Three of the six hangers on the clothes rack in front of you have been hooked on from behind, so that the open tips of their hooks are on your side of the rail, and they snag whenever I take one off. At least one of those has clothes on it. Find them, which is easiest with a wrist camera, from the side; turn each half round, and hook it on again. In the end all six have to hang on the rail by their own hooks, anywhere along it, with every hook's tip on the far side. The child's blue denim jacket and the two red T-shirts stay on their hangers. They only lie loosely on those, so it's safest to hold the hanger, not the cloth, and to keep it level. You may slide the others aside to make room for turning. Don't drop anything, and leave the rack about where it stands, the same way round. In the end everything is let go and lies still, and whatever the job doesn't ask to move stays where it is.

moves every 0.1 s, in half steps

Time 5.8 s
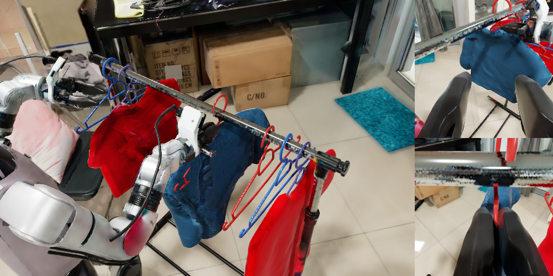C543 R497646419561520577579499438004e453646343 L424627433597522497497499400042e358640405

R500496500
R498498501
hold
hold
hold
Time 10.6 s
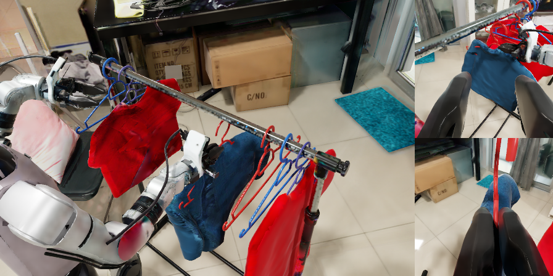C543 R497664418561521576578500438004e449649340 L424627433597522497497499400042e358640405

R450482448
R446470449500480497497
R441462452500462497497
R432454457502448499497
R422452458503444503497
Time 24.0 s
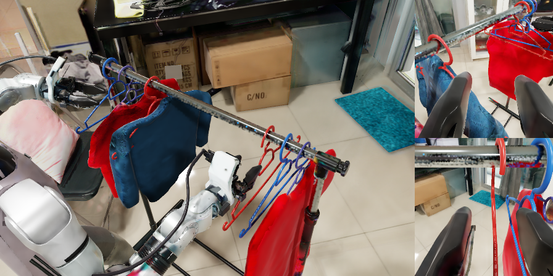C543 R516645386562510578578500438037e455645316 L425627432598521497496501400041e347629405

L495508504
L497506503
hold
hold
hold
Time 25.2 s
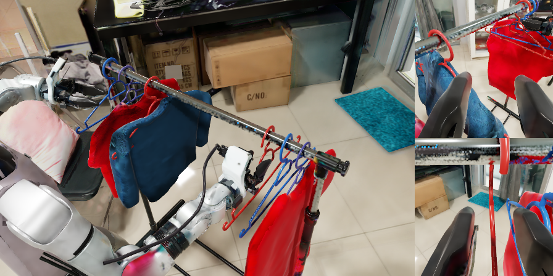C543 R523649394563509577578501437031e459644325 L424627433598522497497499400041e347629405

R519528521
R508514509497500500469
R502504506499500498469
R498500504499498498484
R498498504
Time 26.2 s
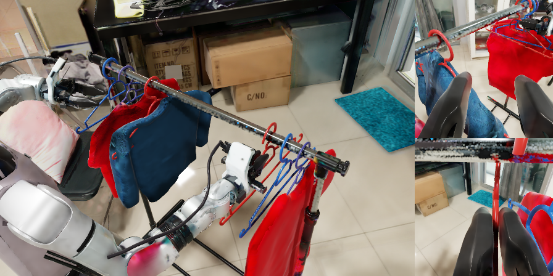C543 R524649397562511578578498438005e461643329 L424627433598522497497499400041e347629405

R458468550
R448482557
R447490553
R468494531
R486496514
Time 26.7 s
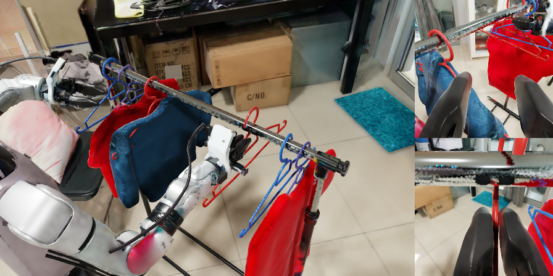C543 R515646406562511578578500438005e459645333 L424627433598522497497499400041e347629405

R498496504
R498496501
R498496501
hold
hold
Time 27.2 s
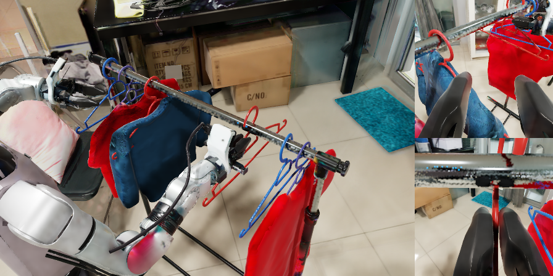C543 R515645407562511578578499438005e459644334 L424627433598522497497499400041e347629405

hold
R506494511
R514492517
R524498527
R529508530
R531514532
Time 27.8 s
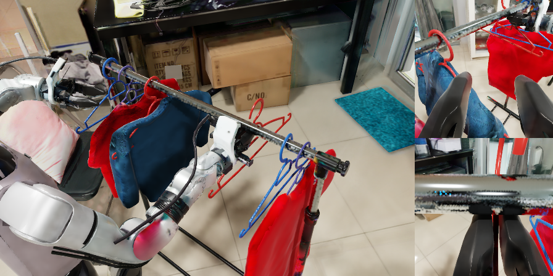C543 R519644412563510577578499437005e461642339 L424627433598522497497499400041e347629405

R529520530
R519534521
R513544513
R500558497
R493562488
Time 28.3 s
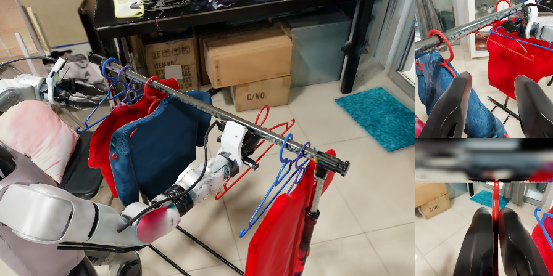C543 R522653415563511577577500437005e461640344 L424627433598522497497499400041e347629405

R480558475
R472556466
R462536456
R455516454
R450496453 L510498487501508502500
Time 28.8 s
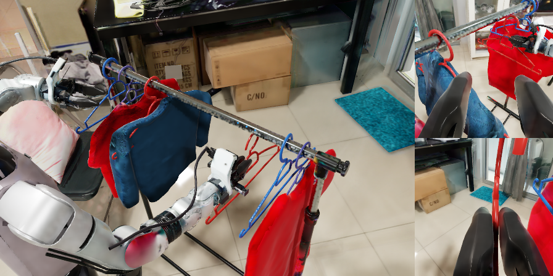C543 R515664405563512577578499437005e455646335 L425627433598522496497499400041e348629406

R450484451 L523494474501518502500
R437460453503478497496 L541490452501530504500
R426442457504458499496 L551492439501540507500
R413430459504440502496 L554496430500544510500
R405428459504434505496 L555500428500544510500
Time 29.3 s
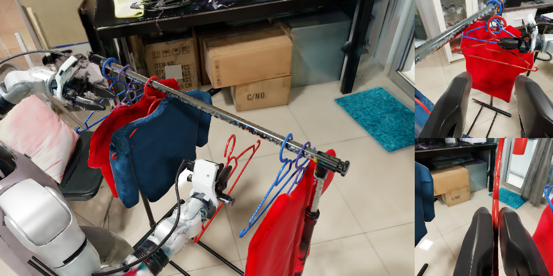C543 R501655394542511590591497458005e452647316 L435623421593524471470501405041e355626412

R404430454504432505496 L554504430499544511500
R407432452504434505496 L554502430500544510500
R415434453504434505496 L554502433503542510500
R420434452504434505496 L554502433503542510500
R427440454504436505496 L555500435503542510500
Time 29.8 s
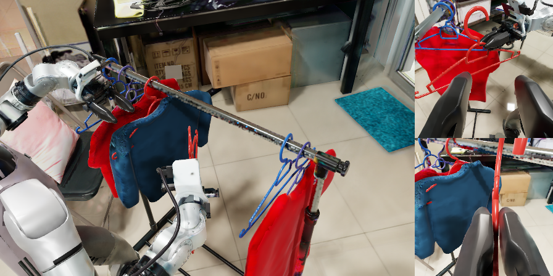C543 R481641385491511599600498510005e456637303 L447621405576528442439500421041e372624419

R432444454502436506496 L554498436505542509500
R445452460501442504496 L555498438506542508500
R457458466501450504496 L555496438508544507500
R471470474501464504496 L545496451507536505500
R482478481499474506496 L535498464508526504500
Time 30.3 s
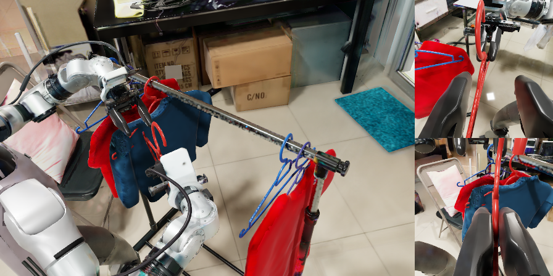C543 R468632378452510587587498549005e461631302 L458620391552533422417498444041e392620419

R494488487499486506496 L536508458506512501494
R501494492499496506496 L540516442504506499494
R505498493 L536514446504502499493
R506498495 L526508459
R506498495 L514502479504500499465
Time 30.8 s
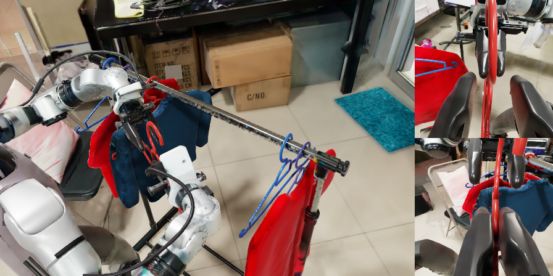C543 R467631378447510584585499553005e462630303 L465624381549534420415497447025e399620416

R508498494 L506496488505500496467
R509498495 L502494493505502496482
R506498498 L503492495505500496495
R507500499 L503494497503500497495
R506500501 L504494499503500497495
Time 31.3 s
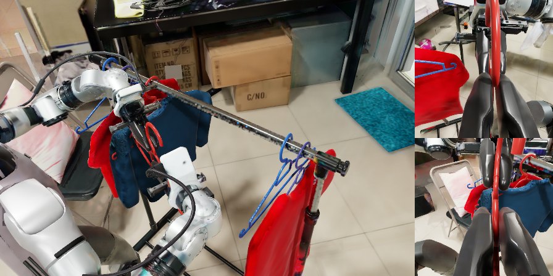C543 R467630377446509584584500554005e462630302 L465623380548535420415497447005e400620415

R506500501 L504494499
L502496499
hold
hold
hold
R501502502500500500526
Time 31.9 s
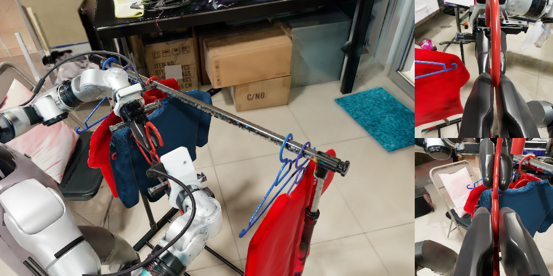C543 R468630377448509585585500552009e462630302 L466623380549535420415498447005e400620415

R501502502500500500526
R493500498499496498517
R490500498
R492498499
R496500498
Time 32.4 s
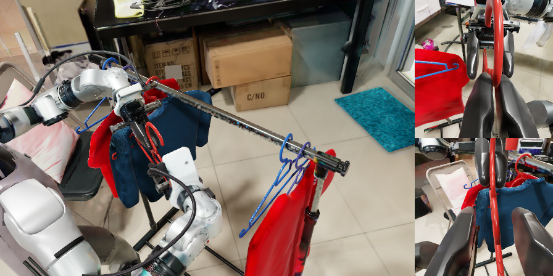C543 R468631377449509585586501551029e462630302 L466623380549535421415499447005e400620415

hold
R514490479497502497500 L501502507500492500496
R526480459493508495500 L501506514500482500496
R539466443492522496500 L502508524498466501496
R542456440495532497500 L501510533498456501496
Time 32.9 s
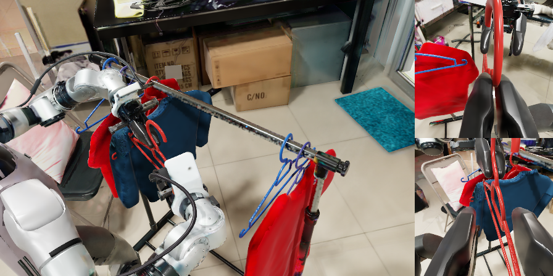C543 R472629369455516588589502545029e461626298 L466624384560536428423500436005e397622416

R546468481496538495513 L501510540498444501496
R550484524498540494513 L504510546498436501496
R550500547497540497507 L505512550498432501496
R550510549494542499500 L504514553500430500496
R543514540494534502500 L504516553500428500496
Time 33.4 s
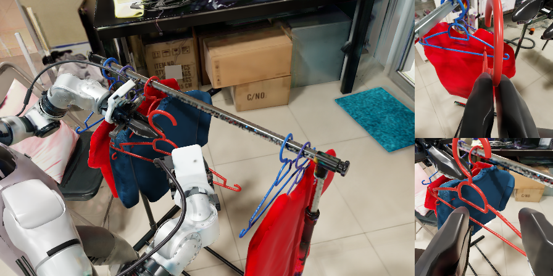C543 R483627374483520597598499517041e460624296 L467626394587535466464499407005e392630415

R534512532494528502500 L504516553501428502496
R519508518497516503500 L504518556501428502496
R508504507498508501500 L504522559503428503496
L504526559501426504496
L506526555501428504496
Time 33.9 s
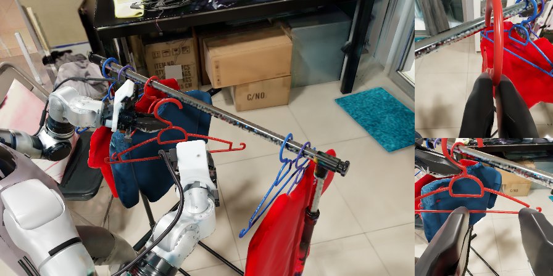C543 R486628377492522597600499508041e461624297 L469629405593534516518499402005e399640404

L506528552502428506496
L506530552502426506496
L508530548502426506496e526508456
L506528546504428505496e527502460
L506524536504440505496
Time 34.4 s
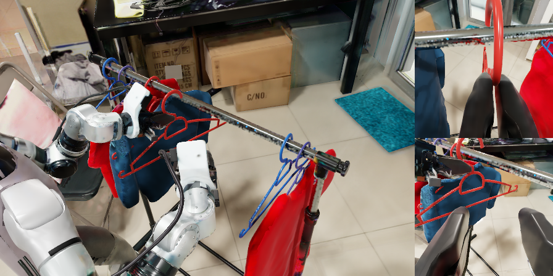C543 R486628377492522597600499508041e461624297 L471633417570535562566499425005e406642394

L507516525503452503496
L503512513505472503496
L503506500504488502496
L501502494
L502502490
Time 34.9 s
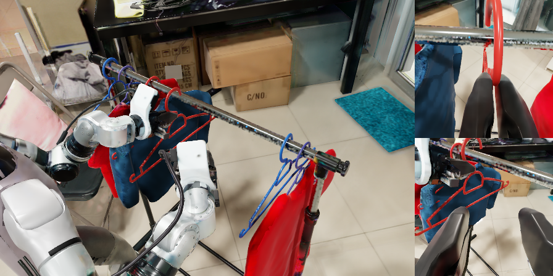C543 R486628377493522597600499508041e461624297 L471634420558535573578499438005e409642391

L502502490
L502502490
L502502490
L501502494
hold
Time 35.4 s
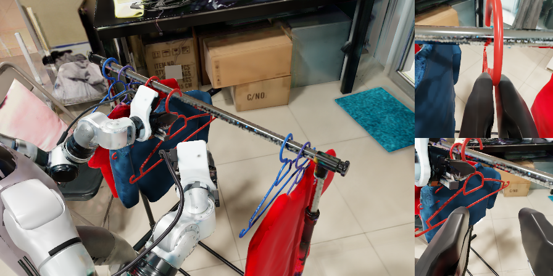C543 R486628377493522597600499508041e461624297 L472634419559535573578501437005e409642390

hold
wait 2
L510506512
L521512526
L529512536
L530510537
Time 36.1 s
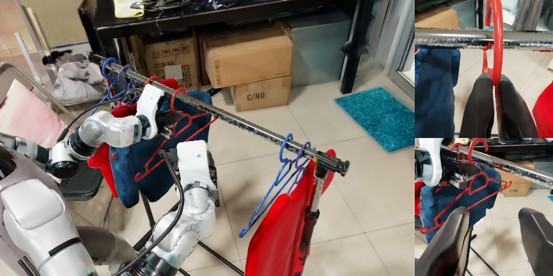C543 R486628377493522597600499508041e461624297 L475636423559535573578501437005e409640392

L526516535
L523524535
L519530531
L519530526
L512528518
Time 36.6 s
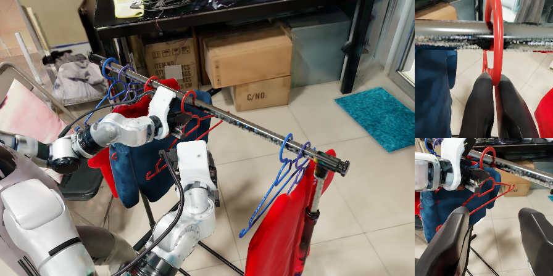C543 R486628377493522597600499508041e461624297 L479643429558536573578501437005e410639394

L507524512
L503514507
L501508507
L499506506
L498504504
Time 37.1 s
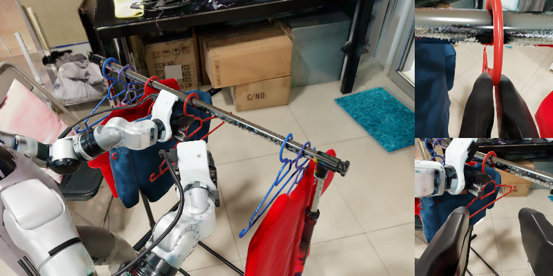C543 R486628377493522597600499508041e461624297 L480645429559534573578500437005e409639394

L498504504
L498504504
L498504504
L497504503
L498504501
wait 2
L498502501500500503522
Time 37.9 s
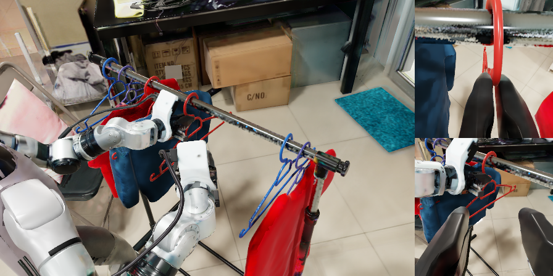C543 R486628377493522597600499508041e461624297 L480646430559534573578501437007e409639394

L498502501500500503522
L500498500500500500515
L502494499
L503494500
L503494500
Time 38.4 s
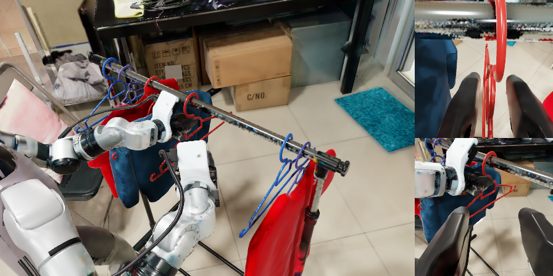C543 R486628377493522597600500508041e461625298 L480646430558535573578502437025e409640394

L502496499
R504516525500510500491 L484488480
R507530551500522500491 L463480460
R502550588500534500494 L442474454503502497474
R497562608497544500500 L432470457506502495474
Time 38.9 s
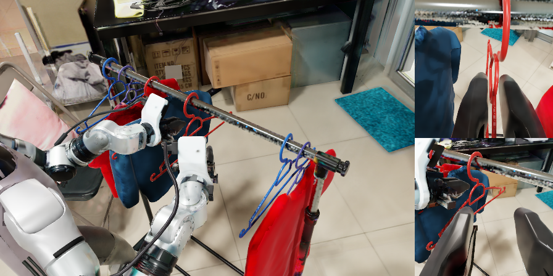C543 R488632388509519598600501491033e462631304 L473644425558535574579501438006e404644393

R482562618494548499500 L408472494512502490488
R469560615492548499500 L390474527519504485500
R453550610492544496500 L386478556519504485500
R443542608493544495500 L398478562513506487500
R445528588494536492500 L413490578505504491500
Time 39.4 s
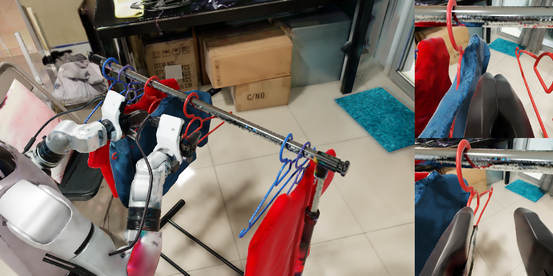C543 R480643413542521588590504456033e459645328 L449642434560523576578503437000e383651398

R452518567494526492500 L425500589501502494500
R471506534495514491500 L447506581498500494500
R483498517499504493500 L460512571e464492506
R491492508499498493500 L477512544
R488488510502496496500 L483506527
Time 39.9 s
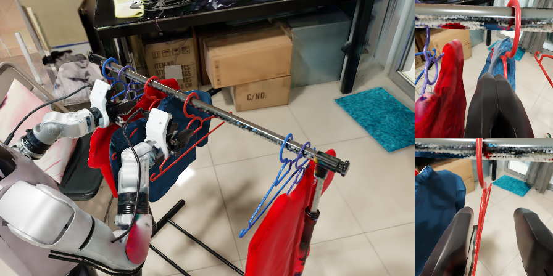C543 R477646418552524582585500447033e454647337 L440643447563522575577500436000e372649401

R486486508503496495500 L490502513
R486486508503496495500 L490504510
R489488506502496496500 L490504510
R494490505 L492504509
R497496503 L492504506
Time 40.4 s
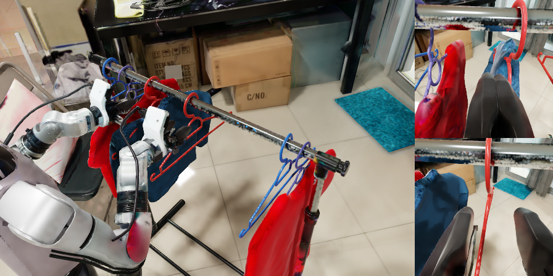C543 R476644419551522583586499448033e454647338 L439643448562522576577500437000e372649401

L495502504
hold
hold
hold
R510504522500500500494 L524508511
R524510542501498502494 L550514524
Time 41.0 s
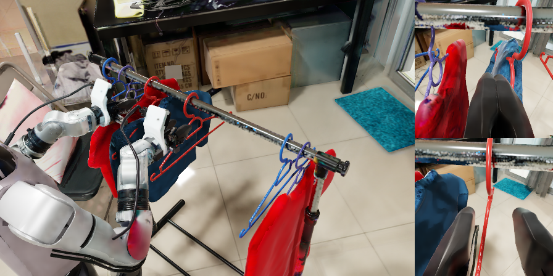C543 R476644422550522583586499448029e455646340 L441644450561522576578500437000e373649402

R539520558 L562520542
R549526564 L557526554
R543522553 L543522550
R537516540 L531516539
R541508506499510498500 L536506507500506500500
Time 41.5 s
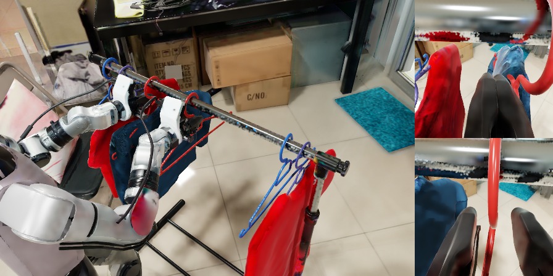C543 R484648433550523583586500449027e456642348 L451648460561523576578500437000e383646405

R546502481502518499500 L543498480500512500500
R563498454502522499500 L565494453500522500500
R579496439502524499500 L582492436500530500500
R585494434502516499500 L593490425500534500500
R581496435501506502500 L595490423498534501500
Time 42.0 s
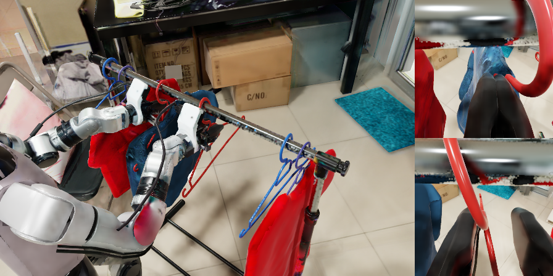C543 R499648423561522576578498437027e459642343 L464648451571524566568501427000e390644405

R581498435 L592490423498532501500
R579496436 L592496423500530503500
R582496436 L589500423500528503500
R584496435 L589498423500526503500
R585498434 L588496424500524503500
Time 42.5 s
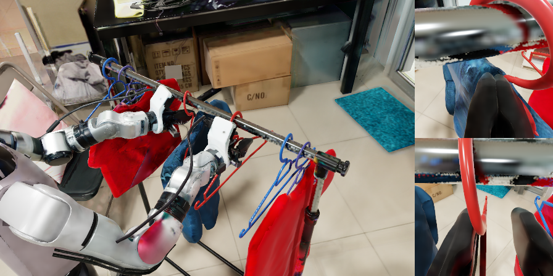C543 R516648409560523576579498438027e465639333 L483648435582527551553500415000e402640402

R586498431 L588496424500524503500
R573498441 L586498428500522503500
R558498451 L586500425500522503500
R517494448 L569500439501518502500
R483484437 L554502452503514503500
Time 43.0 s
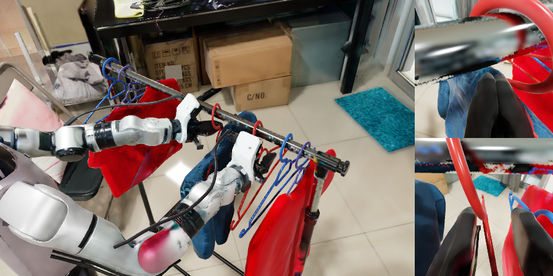C543 R526650397560524576579499438027e467636326 L501647421588529538540500408000e415630395

R445470426503500497515 L530500471501508502500
R428456420505500496515 L513502484
R418444427506490498508 L505496493
R417436438506480498500 L505490493
R415432453506460498500 L505490493
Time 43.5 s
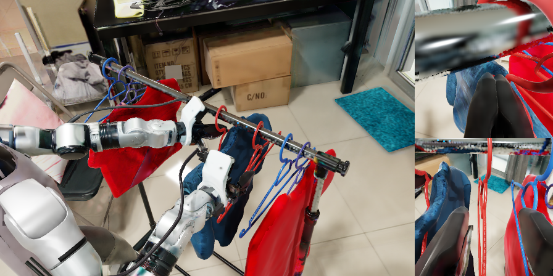C543 R509644381554524581583499445041e459636306 L503649420588530537539500408000e418626393

R410434462506446498500 L507488489
R407430474506428498500 L507490489503504497500
R406424486506418498500 L507492489
R427434492504426499500 L505494491
R448450496503440500500 L505494493
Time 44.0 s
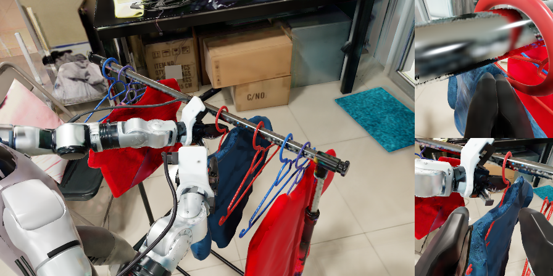C543 R488631378503523597600500497041e459626296 L504648419589529536538500407000e418626392

R476470496503466500500 L502496499
R496484495501488502500
R505496493 L498502504
R508496494 L498502504
R508496494
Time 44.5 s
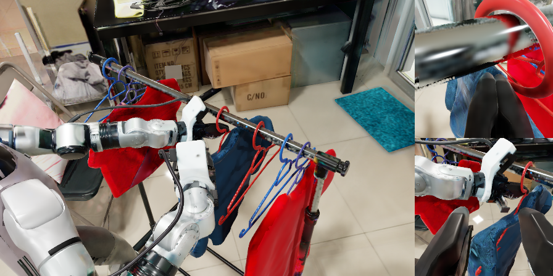C543 R485628378492522597600500508041e461624297 L504647419589528537538501407000e419626392

R508496494
R508496494
R505498496
R503500497
hold
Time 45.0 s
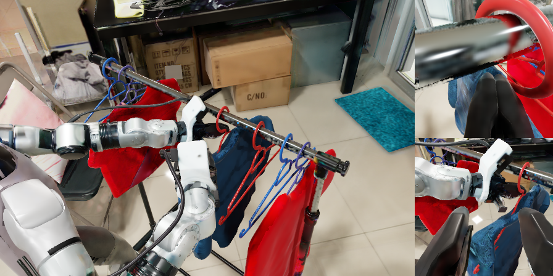C543 R486628377493521597600500507041e461623297 L504647419589528536538501407000e419626392

hold
hold
hold
hold
hold
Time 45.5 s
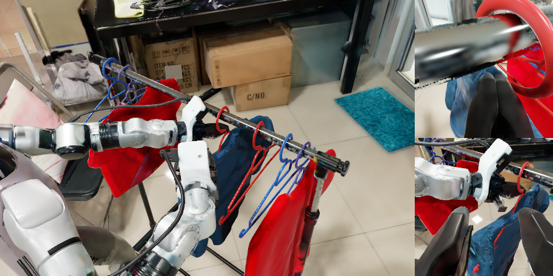C543 R486628377493522597600500507041e461623297 L504647419589528536538501407000e419626392

hold
hold
hold
hold
hold
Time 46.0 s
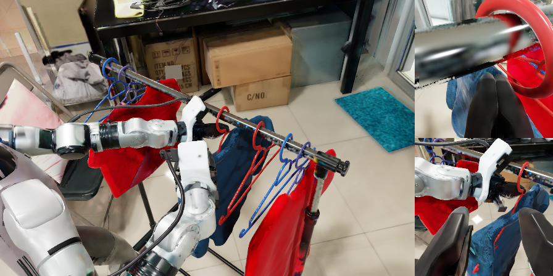C543 R486628377493522597600500507041e461623297 L504647419589528536538501407000e419626392

hold
hold
hold
hold
hold
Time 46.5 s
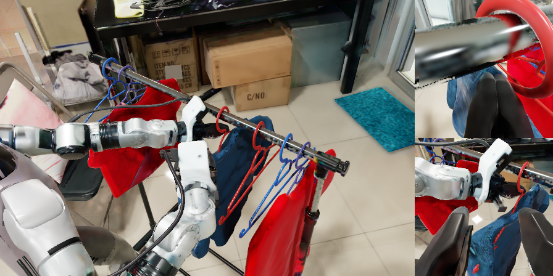C543 R486628377493522597600500507041e461623297 L504647419589528536538501407000e418626392

hold
hold
hold
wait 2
L473494486
L446490471
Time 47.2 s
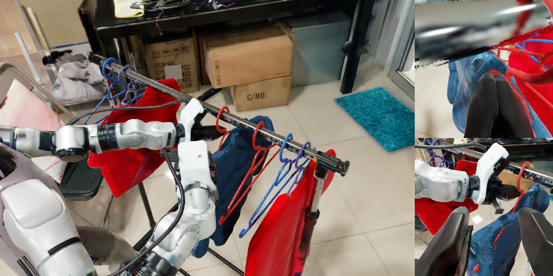C543 R486628377493522597600500507041e461623297 L500650419587531538540500408000e415630394

L416466457503506497536
L403446453505508493536
L390448481507498492525
L390454501505492491506
L382456536506478488500
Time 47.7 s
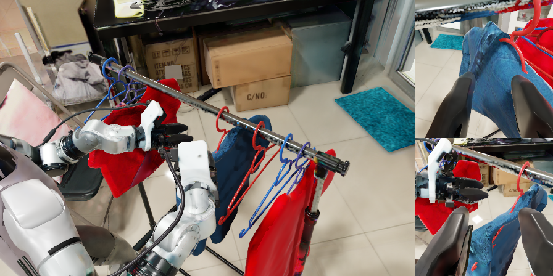C543 R486628377493522597600500507041e461623297 L477645416587529541542502409035e396646398

L376462556506468485500
L373464572507462484500
L373468582509460485500
L382474590507466489500
L392480595504470492500
